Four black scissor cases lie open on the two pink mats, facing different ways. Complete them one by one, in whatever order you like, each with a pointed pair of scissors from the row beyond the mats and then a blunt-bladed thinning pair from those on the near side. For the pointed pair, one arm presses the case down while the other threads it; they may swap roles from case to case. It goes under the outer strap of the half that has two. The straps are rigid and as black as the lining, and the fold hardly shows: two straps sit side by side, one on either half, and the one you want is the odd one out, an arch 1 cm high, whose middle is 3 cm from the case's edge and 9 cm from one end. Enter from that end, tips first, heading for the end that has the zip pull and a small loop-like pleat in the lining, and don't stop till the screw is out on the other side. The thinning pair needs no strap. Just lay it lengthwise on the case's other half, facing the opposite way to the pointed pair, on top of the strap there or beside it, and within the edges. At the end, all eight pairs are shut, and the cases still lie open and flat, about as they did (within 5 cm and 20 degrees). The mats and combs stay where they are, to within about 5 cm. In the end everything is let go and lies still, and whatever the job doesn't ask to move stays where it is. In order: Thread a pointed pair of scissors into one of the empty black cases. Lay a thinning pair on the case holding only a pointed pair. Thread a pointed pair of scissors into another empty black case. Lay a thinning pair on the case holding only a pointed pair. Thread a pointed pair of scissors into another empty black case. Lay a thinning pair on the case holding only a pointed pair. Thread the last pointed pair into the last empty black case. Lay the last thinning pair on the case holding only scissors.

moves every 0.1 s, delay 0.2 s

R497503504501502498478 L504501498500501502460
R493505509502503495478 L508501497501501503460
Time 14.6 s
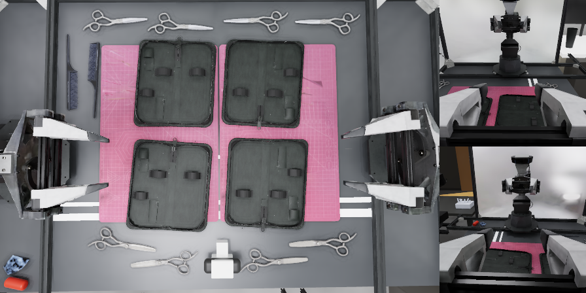C587 R543594248400491498498499600057 L460599249600500499499500400058

R485512521503507489488 L518503493503503507460
R479514534505512486500 L526502489503504510476
R475520549506516480500 L536506483505506515492
R474526558506517476500 L542509480506506517500
R479532570505518472500 L547515477507507519500
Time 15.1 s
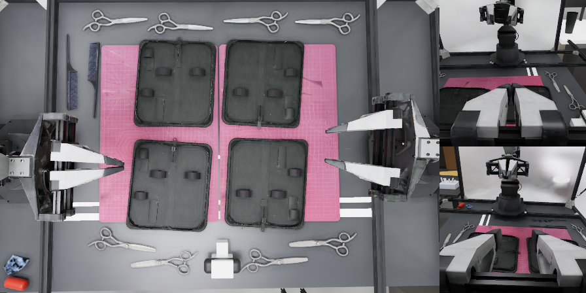C587 R538601255400506507506492600036 L466602247599512496496502400000

R485537577504518470500 L550519476508507520500
R496541580502517468500 L550525475509507521500
R504542582499517468500 L549528474509506521500
R515543580495516469500 L546532474510506520500
R523544579493515470500 L544535475511506519500
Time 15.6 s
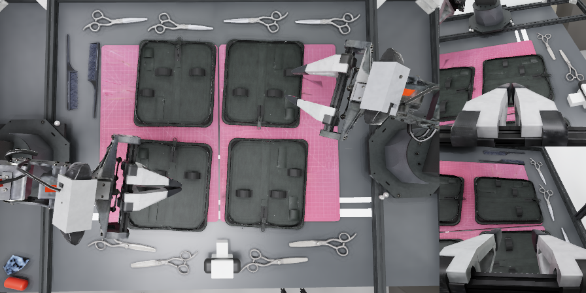C587 R532623288423555534524476594036 L488617236586549490483510402000

R534544575490513471500 L541539476512505518500
R542545571488513472500 L539542476512504518500
R550544564485512474500 L536544476513504517500
R556543558483511475500 L533546477513504517500
R559539549481510479500 L527545479513503515500
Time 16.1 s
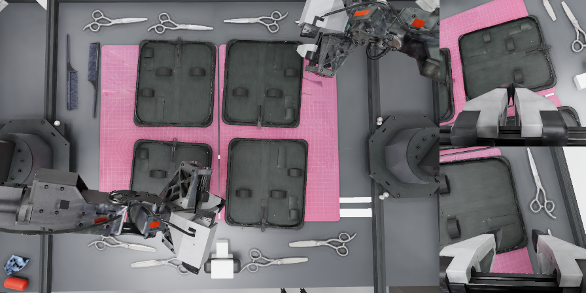C587 R545645316462586533529477593036 L504638227567575495472519406000

R560536542481509482500 L523543481513503513500
R553529531483508486500 L519534483511503510500
R547522524485507489500 L515528487510502508500
R533512517490505493500 L512514490507501504500
R522504513494504496500 L510504492504500501500
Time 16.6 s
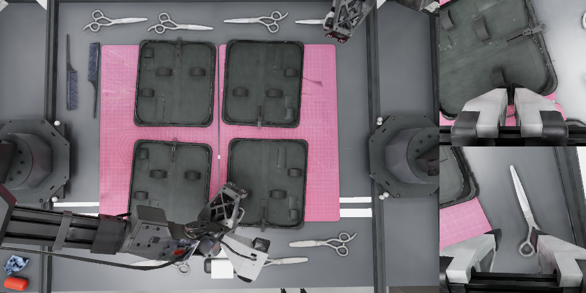C587 R572667334497600505536497593036 L512665220543590511460529413000

R511497509 L509492495
R504493507 L508487496
R500491506 L507484497499500497500
R500491506 L507483497499500496500
R500491507 L507482497499500496500
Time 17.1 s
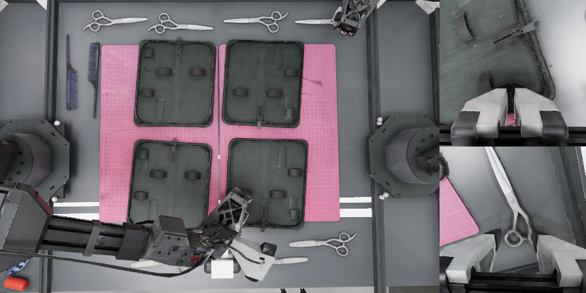C587 R578670336502600498539502592036 L513671219539591515459531414000

R500490506 L507482497499501496500
R500492504 L506484497499501497500
R500493504 L504486497499500497500
R500493504 L503488498
R500496502 L501494499
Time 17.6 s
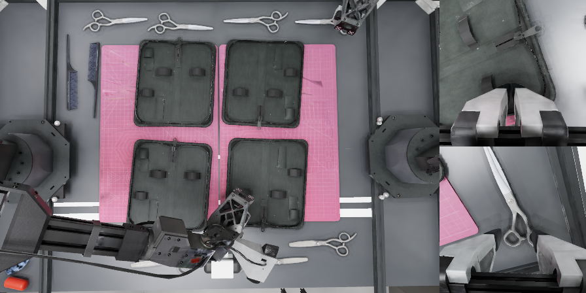C587 R578669337501600498539501592036 L514668218541590514459532414000

R500497501 L501497499
hold
hold
hold
hold
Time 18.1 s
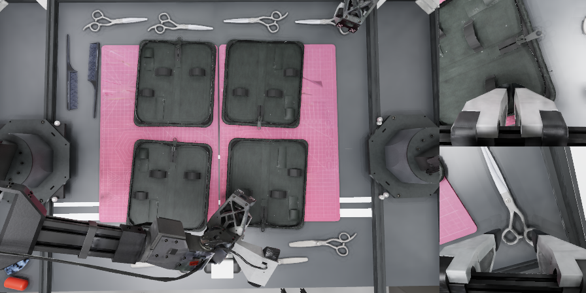C587 R578668337501600500539500592036 L515667218542590514460532414000

hold
R499502500 L499502501
R500502500 L500503501
R499507501 L500505500
R500511501499501500500 L499509500
R500515500 L499512500
R501519499 L497516501
R503518499 L496520502
R505518497 L495522502501501503500
R505515495 L494522502501500503500
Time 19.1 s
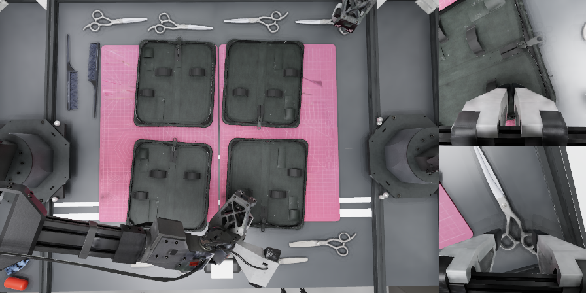C587 R577671339500600501540499592036 L517667217544589513461532414000

R504512493 L493520503501500503500
R503510493 L493517503501500503500
R502510493 L493516503501500504500
R502510493 L493515503501500503500
R502510493 L494514503501500503500
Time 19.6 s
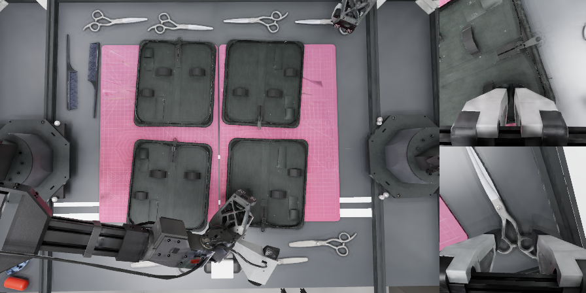C587 R578672339499600502540499592036 L517669217544589513461532414000

R501507494 L494514503501500503500
R501504497 L495511502
R500502498 L497507502
L499503501
hold
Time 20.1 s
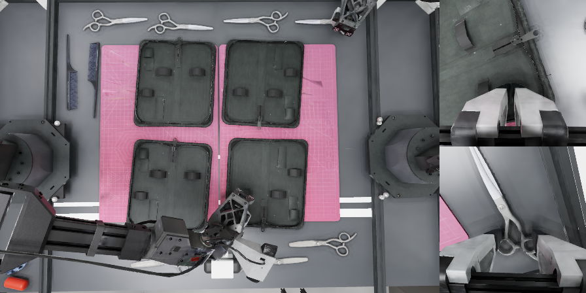C587 R578674338500600499540500592036 L515672218542590514460532414000

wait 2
R500501500 L500502501
R500502499
R500503500 L499503500
R500504500 L500503500
R500504499 L500505500
R500504500 L500505500
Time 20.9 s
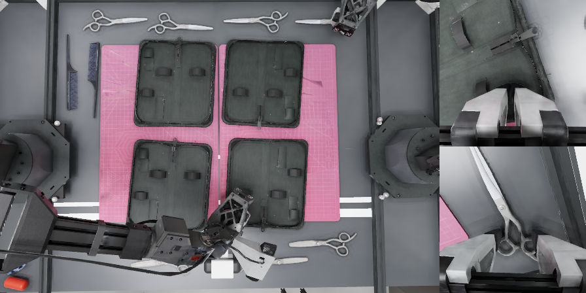C587 R578674338500600499540500592036 L515673218542590514460532414000

R500504499 L500507500
R500504499 L499510500
R500504499 L498511500
R501504500 L498512500
R500504499 L498512500
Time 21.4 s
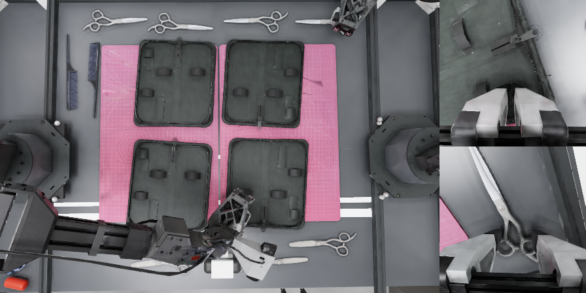C587 R578674338500600500540500592036 L516673218543589513460532414000

R500504499 L497514500
R500504499 L497513501
R501505498 L496512500
R501505498 L496512500
R500504499 L497512500
R500504499 L497512501
R500504499 L497512500
R501504499 L496512500
R501504499 L496512501
R501504499 L496512500
R501504498 L496512501
R500504499 L496512500
R499497504502500501500 L496512500
R497491508503500502500 L496512500
R497491507503500502464 L497512501
R498492506503500501464 L497512501
R498492506503500501478 L496512501
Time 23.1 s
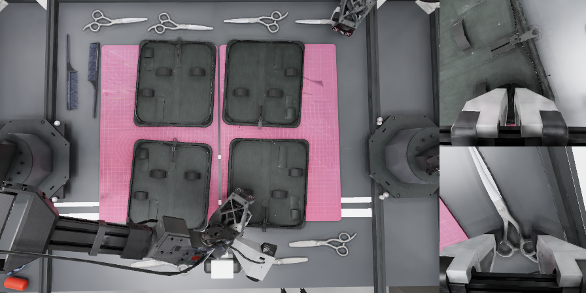C587 R578674338500600500540500592030 L516673218544589513460533414000

R498491506503501501478 L496512501
R498492505502501501478 L496512501
R498488506 L496512500
R498484505 L496512501
R496476502502499501490 L496512501
R494470499502497501490 L496512501
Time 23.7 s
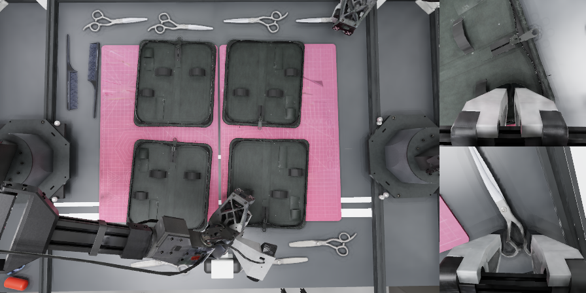C587 R578673339499600501540500592023 L516673218544589513460533414000

R491469486501490500490 L496512501
R487472473500483499490 L497511500
R479480457500472498490 L496512501
R475487447500464497490 L496512501
R470494438501457497490 L496512501
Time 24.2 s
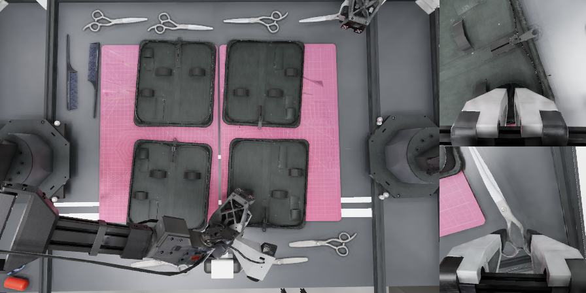C587 R576662333499600502527499596023 L516673218544589513460533414000

R468499433501454497490 L496513501
R467501429502451497490 L496512501
R467502428502450497490 L496512501
R468503429502451497490 L496512501
R470503431502452498490 L496512501
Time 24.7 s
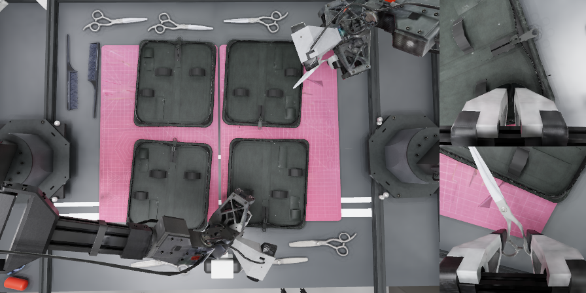C587 R563659306501600505459496591023 L516673218544589513460533414000

R474508438502457498490 L497511500
R478513445501462497490 L497511500
R485516459501472497490 L496512501
R490518469501479497490 L496512501
R496518483500489497490 L496512501
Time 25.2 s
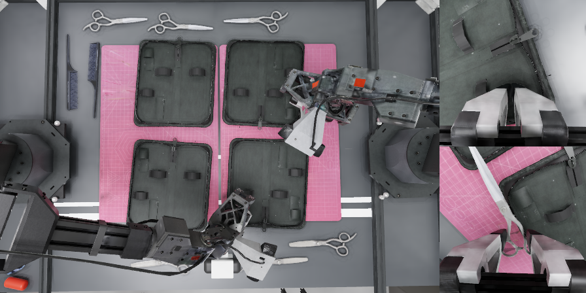C587 R550661279498600509411494545023 L516673218544589513460533414000

R501517491500495497490 L496511500
R504515497499499497490 L496512501
R504512497 L496512501
R503510497 L496512501
R504508498 L496512501
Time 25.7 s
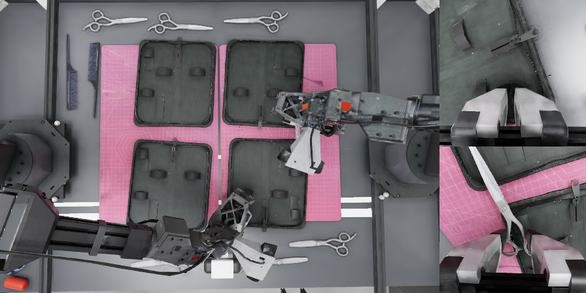C587 R547665274497600509406495533023 L516673218544589513460533414000

R504507499 L497511500
R505507499 L497511500
R505507499 L496512501
R505507499 L496512501
R505507499 L496512501
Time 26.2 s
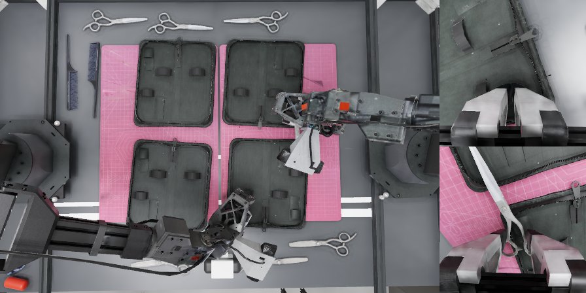C587 R547666274497600509406495532023 L516673218544589513460533414000

R504506499 L496512501
R503504500 L497511500
R502503500 L497512500
R502502500 L496513501
L496512501
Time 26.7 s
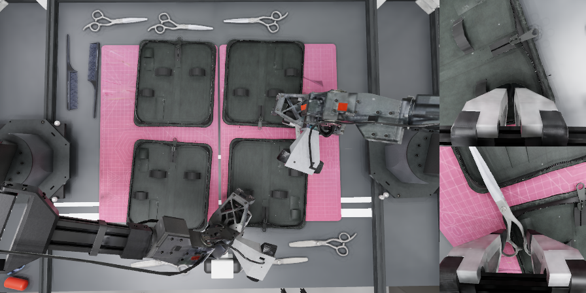C587 R548667273499600509405496532023 L516673218544589513460533414000

L496512501
L496511501
L496512501
R495498501501501501490 L496512501
R491496502501501502490 L496511501
R489497502502500503490 L496512501
R489499501502500503490 L496512501
R493504499502500501490 L496511501
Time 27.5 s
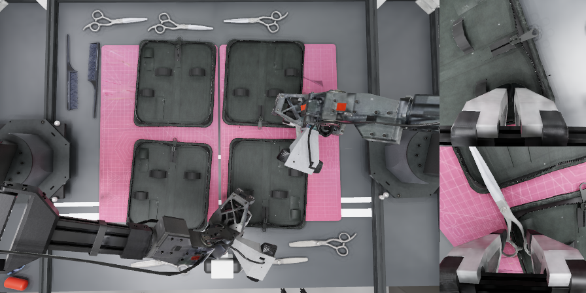C587 R548668273500600509406497533023 L516673218544589513460533414000

R497507497502500500490 L496511501
R497506495 L496512501
R497506494 L496512501
R497501492 L496512501
R497496491501500502490 L495513501501500503500
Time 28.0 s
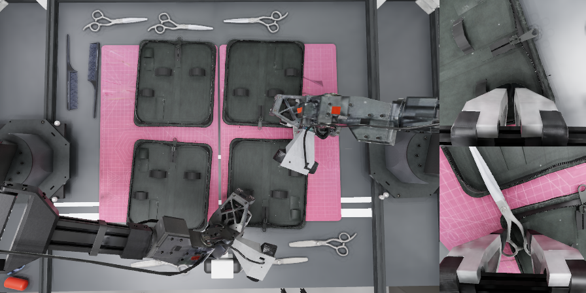C587 R547670274500599510406496534023 L516673218544589513460533414000

R497496488 L496512501
R498496486 L496511501
R498496484 L496512501
R497496482499499502490 L496512501
R498498480 L496512501
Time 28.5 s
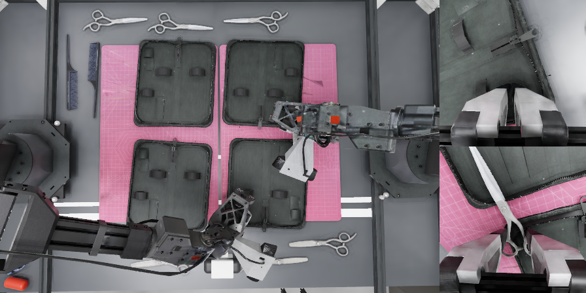C587 R547670269500599511406496535023 L516673218544589513460533414000

R499498479498499502490 L496512501
R498498479 L496512501
R498498478498499502490 L496512501
R499501477497499501490 L496511501
R501504477495499499490 L496512501
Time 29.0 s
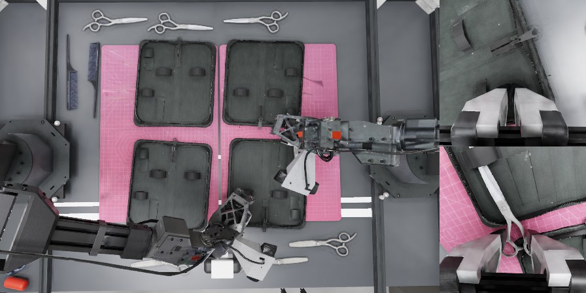C587 R548671261500600508406497535023 L516673218544589513460533414000

R501504477495499499490 L496512501
R501504478496500500490 L496512501
R499500478 L496512501
R498496479499499502490 L496512501
R499496481 L496512501
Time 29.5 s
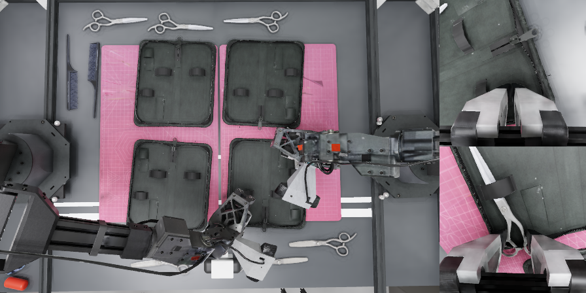C587 R548672252500600502406500535023 L516673218544589513460533414000

R499495483 L496512501
R499496486 L496512501
R499495487 L496512501
R499496489 L496512501
R499496491 L496512501
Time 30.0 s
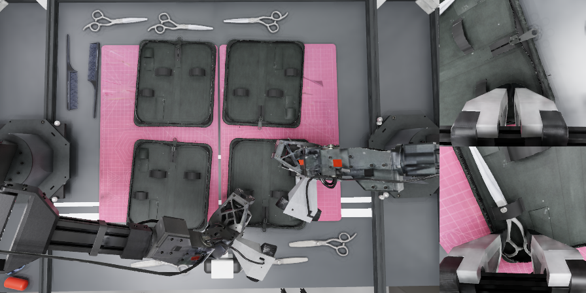C587 R548672247500600502406499535023 L516673218544589513460533414000

R499496494 L496512501
R499496495 L496512501
R499499497500499501490 L496512501
R500501498501499500490 L496512501
R500501498 L496512501
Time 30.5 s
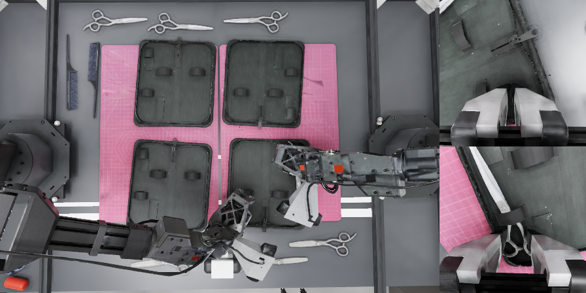C587 R549672245500600502406499535023 L516673218544589513460533414000

R500500497 L496512501
R500500497 L496511501
R500500497 L496512501
R500500497 L496512501
R499500497 L496512501
L496512501
L496512501
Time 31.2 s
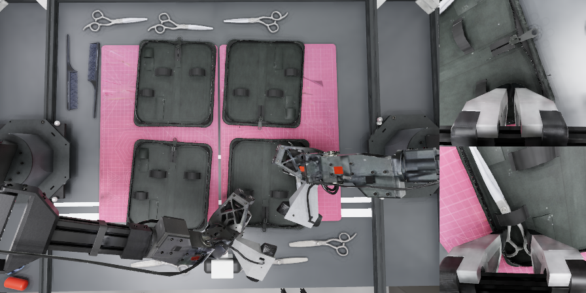C587 R549672245500600502406499534023 L516673218544589513460533414000

L496512501
L496511501
R500500500500500500514 L496512501
R500500500500500500511 L496512501
R500499500500500500508 L496507501
R500498500 L496503501
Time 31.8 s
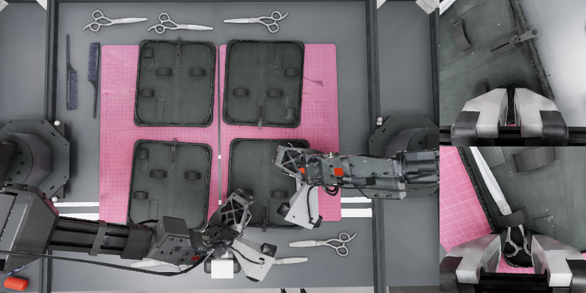C587 R549672244500600503406499534029 L516673218544589513460533414000

R500491500 L495493501
R500483500 L493483501
R496475494499504501500 L483473501500500501536
R491470488499508502500 L475465499500500499536
R484472474499516502500 L460467503499501499525
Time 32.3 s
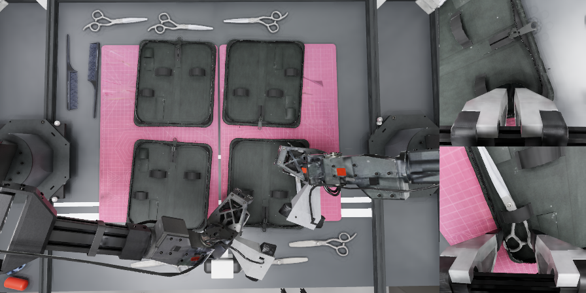C587 R550669244502600503407501535033 L513671219540590515460532414010

R480476462499522502500 L448475508499501500505
R475483448499530502500 L439484522499500501500
R473491439499535502500 L434491535499499502500
R471494431499539502500 L436495549498499504500
R469495428499542502500 L441497561498498505500
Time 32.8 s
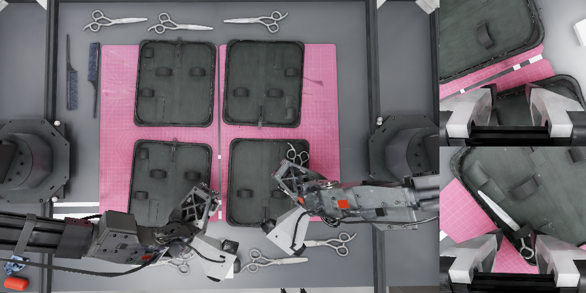C587 R544662230502600502425500566033 L492663224539591514459531414035

R469496428499541502500 L451499569498496506500
R469496430499540502500 L459500570498496507500
R472498438499536502500 L463501571497496508500
R474500444498532503500 L464502571496495508500
R478504458498523503500 L464502571496495508500
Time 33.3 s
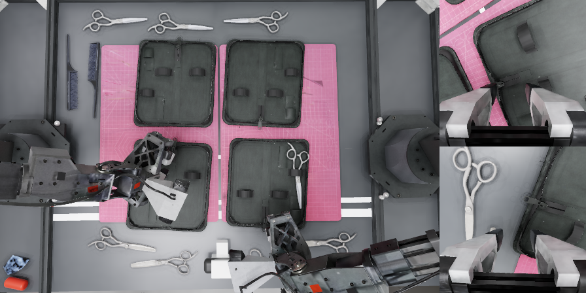C587 R533663200503600502482498598033 L470661251531594512457525413035

R482505469498516503500 L463502570496495508500
R487505483499509502500 L463502569496495508500
R490504491499504502500 L464502569495495508500
R492502496499501503500 L467501570495495507500
R492498496498500503500 L469500572496495507500
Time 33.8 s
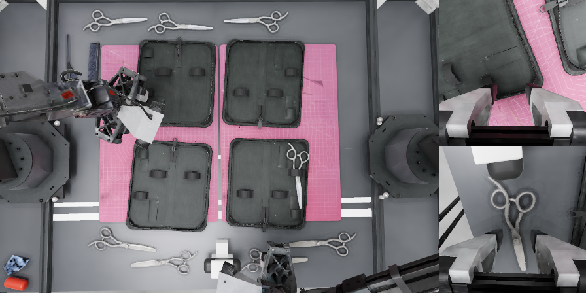C587 R528668185503600502512498599033 L453661282518598508458516411035

R494495497498500503500 L468500572496495507500
R495494497 L469500572496495507500
R495493498 L470501569496496507500
R495493498 L470502568496496506500
R496494499 L474505560497497506500
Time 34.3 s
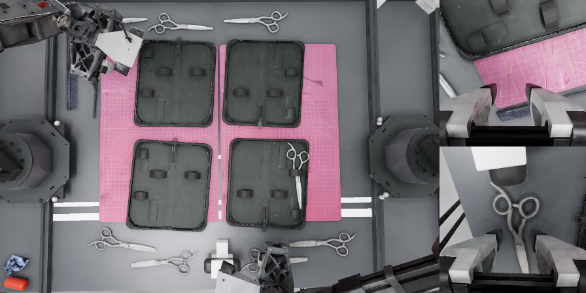C587 R527670185502600501513499599033 L438661313507600503463506407035

R496494499 L477508552497497505500
R496494499 L485511538498498503500
R496494499 L491512526
R496494499 L496512515
R497494499 L499510508
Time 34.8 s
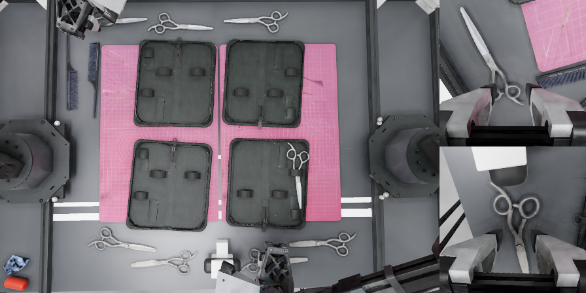C587 R527670185502600501513499599033 L428665335499600499467499406035

R497495499 L501507505
R498496500 L501505504
R499497500 L501502503
L500501502
hold
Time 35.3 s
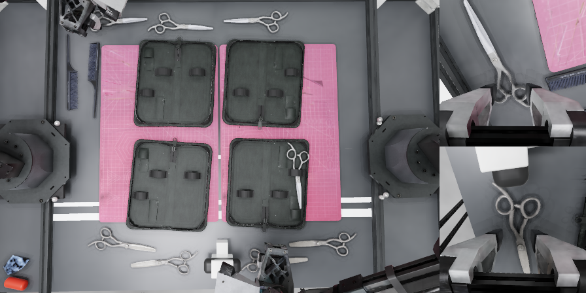C587 R527669184501600500513500599033 L427669337499600499467499406035

L500500502
L500500502
hold
hold
L501499502
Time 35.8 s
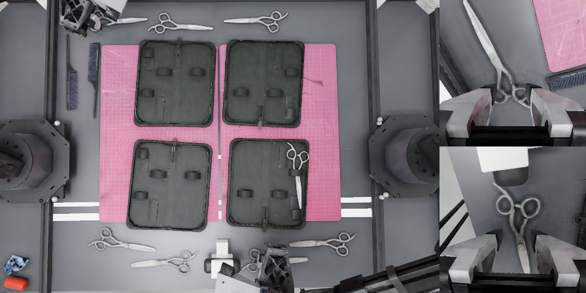C587 R527668184501600500513500599033 L427669337499600499467499406035

hold
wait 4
R501501500 L500501501
R502500501 L500501502
R505504501500502500500 L500503504
R507508502 L499506505
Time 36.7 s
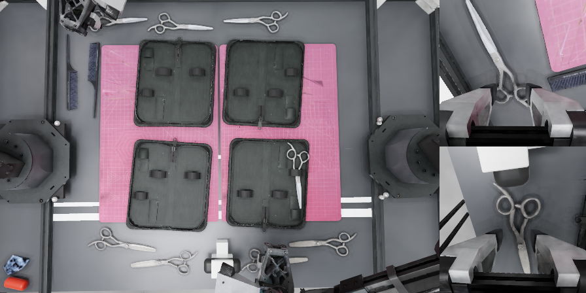C587 R526668184500600500513500599033 L427669338499600499467499406035

R507513502 L498510504
R505515502 L498511503
R503516501 L498510501
R502517501 L497510500
R503516502502500497500 L497507498
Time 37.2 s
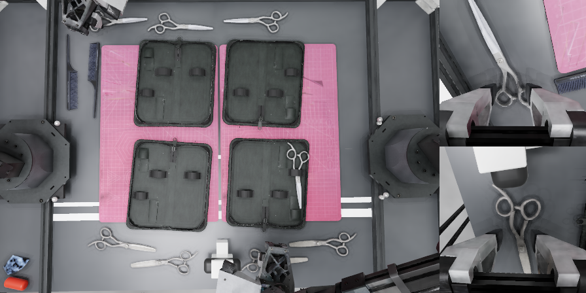C587 R526670184498600499514502599033 L427672340499600499467499406035

R503514502502500497500 L497505497
R504511502502500497500 L497504496
R503510502 L497504495
R503509501 L497504495
R503509501 L499502497
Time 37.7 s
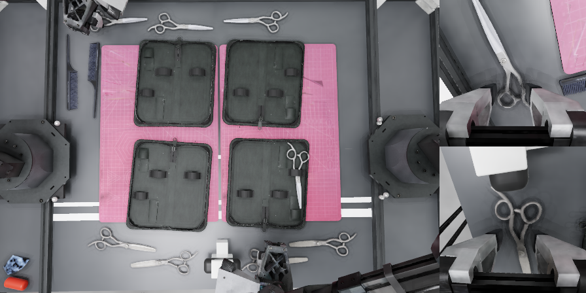C587 R526672184499600499515501599033 L427673341500600500467500406035

R502507501 L499502498
R501504500
hold
hold
hold
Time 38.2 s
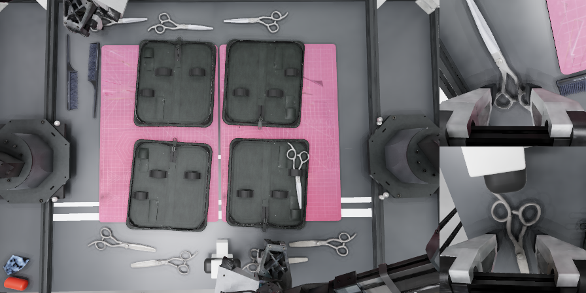C587 R527674185501600500515499599033 L426674340500600499467499406035

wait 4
R500502500
R500504500
R499503500
R499502500
R500501500500500501467
R500501500500500501467
R500501500500500500478
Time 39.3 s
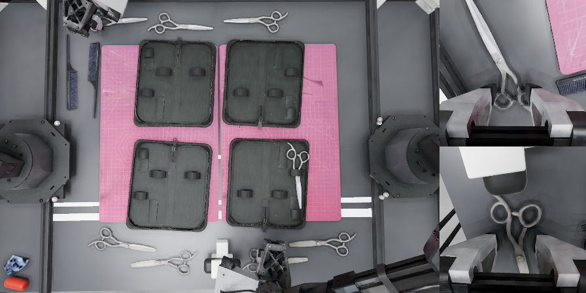C587 R527675185501600501515499599028 L426674340500600499467499406035

R501501501500500500478
R501501500500500500478
R498490498499500502490
R493479496498500503490 L500501500
R494469498498499503490 L500502500
R494460499498497504490 L500504499
R495460512499488503490 L500503500
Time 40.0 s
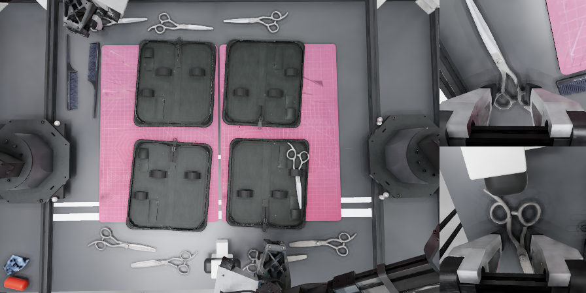C587 R526673184501600500515499599023 L426674340500600499467499406035

R496463525500479502490
R490469541499469503490
R488477551499462504490
R485485559498455505490
R485491563497451505490
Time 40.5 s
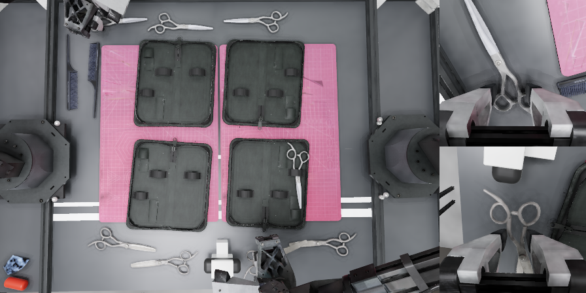C587 R525661193498600499481500598023 L426675340500600499467499406035

R486494563496450504490
R487495562496452503490
R486497553496459502490
R485498545496465502490
R489504529497476501490
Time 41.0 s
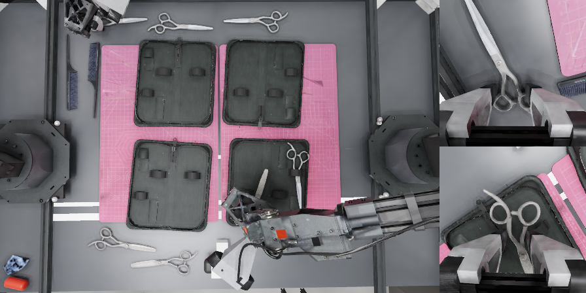C587 R517659220496600492416501554023 L426675340500600499467499406035

R491508518498485501490
R499514508498493499490
R503519502499497498490
R505519501
R505518501
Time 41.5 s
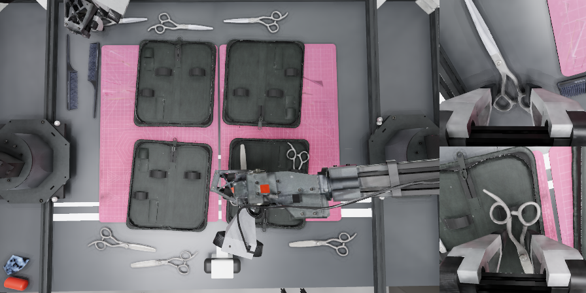C587 R514663230498599489403501525023 L426675340500600499467499406035

R503514500
R503511500
R503507500
R504505500
R503503500
